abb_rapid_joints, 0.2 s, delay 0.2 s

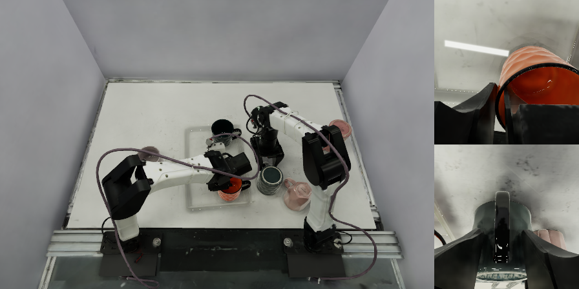R joints 23 113 83 -67 -1 14, 273 -173 59, -11 -3 -99, 16 -99 1, 42. L joints -64 103 73 -52 -25 -72, 190 14 72, 44 8 -90, 17 -99 -1, 7. Camera -175 8 962, 51 1 -86, 0 -100 -1
T_ROB_R: MoveAbsJ [23.5,113.3,83.0,-67.0,-1.1,14.2], vmax, fine, tool0;
T_ROB_R: g_MoveTo 42.0;
T_ROB_L: MoveAbsJ [-63.8,103.2,73.4,-52.3,-24.7,-71.7], vmax, fine, tool0;
T_ROB_L: g_MoveTo 6.7;

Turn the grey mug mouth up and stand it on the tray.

T_ROB_R: MoveAbsJ [23.5,112.5,82.6,-66.9,-1.1,15.2], vmax, fine, tool0;
T_ROB_R: g_MoveTo 0.0;
T_ROB_L: MoveAbsJ [-63.8,103.1,72.3,-51.1,-24.9,-71.6], vmax, fine, tool0;
T_ROB_L: g_MoveTo 29.9;
